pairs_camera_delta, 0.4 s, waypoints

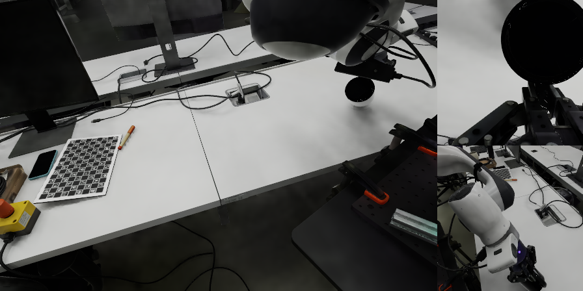R 483 -231 771, 44 28 86, -76 -39 52, 16. Camera 523, -13 -75 -65

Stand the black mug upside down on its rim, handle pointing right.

position x=+54 y=-58 z=+63 rotation rx=-18.6 ry=-6.6 rz=+20.3 grip=-16
